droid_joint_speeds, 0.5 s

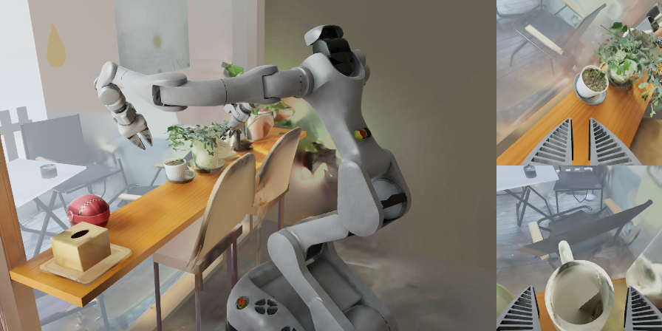R joints 32 -31 -101 -52 102 -33 -11, 817 -193 98, 63 14 -76, 21 -98 0, 119. L joints -29 76 72 -75 -60 65 -58, 580 373 234, 33 -55 -77, -39 -82 42, 22. Base. Camera -886 1123 728, 70 -62 -34, -66 -75 0

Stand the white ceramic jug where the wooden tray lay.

[-0.01, 0.03, -0.01, 0.05, -0.01, 0.00, 0.03, 0.02, 0.00, 0.00, 0.00, 0.00, 0.00, 0.00, 0.00, 0.80, 0.000, 0.000, 0.000]
